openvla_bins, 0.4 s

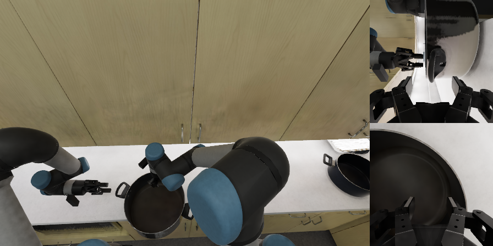R -126 294 942, -2 64 77, 60 -61 52, 50. L -401 335 941, 99 4 9, -10 67 74, 63. Camera 1074, 2 -67 -75

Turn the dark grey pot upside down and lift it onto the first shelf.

140 122 136 127 125 123 149 128 128 128 128 128 128 189
